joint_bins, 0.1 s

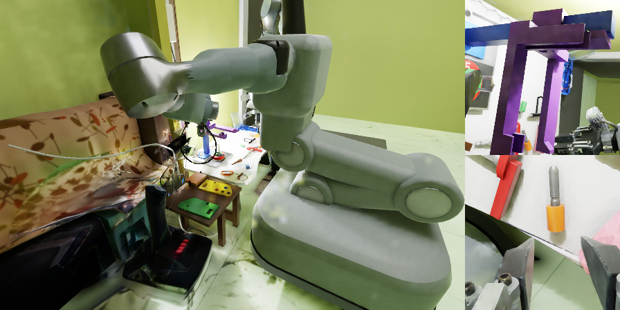R joints -109 -54 19 118 117 -23 -14, 220 -315 74, -24 16 -96, 42 -87 -25, 34. L joints 151 13 -85 -138 -146 -10 -7, 358 27 238, 51 -73 -46, 10 -48 87, 101. Camera -223 800 567, 44 -77 -46, -87 -49 -1

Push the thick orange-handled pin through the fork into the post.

127 128 128 128 128 129 129 88 128 128 128 128 128 128 128 255
